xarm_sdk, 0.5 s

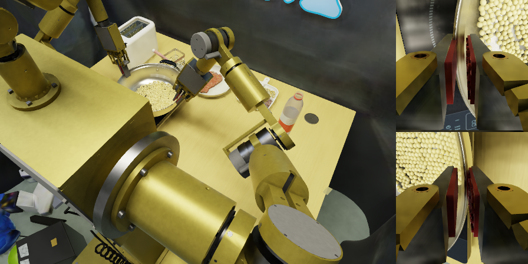R 433 94 141, -7 47 -88, -1 -88 -47, 8. L 432 361 140, -7 -29 -95, -2 -96 29, 7. Camera -91 -343 863, 49 32 -81, 55 -84 0
right.set_servo_cartesian([432.6, 93.8, 141.4, -152.1, 3.5, 1.4])
right.set_gripper_position(77)
left.set_servo_cartesian([432.2, 360.9, 139.6, 162.9, 3.3, -2.2])
left.set_gripper_position(71)

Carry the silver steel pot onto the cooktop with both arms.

right.set_servo_cartesian([435.0, 99.6, 134.1, -152.2, 2.9, 1.8])
right.set_gripper_position(343)
left.set_servo_cartesian([435.0, 369.7, 132.1, 163.3, 3.7, -1.5])
left.set_gripper_position(337)
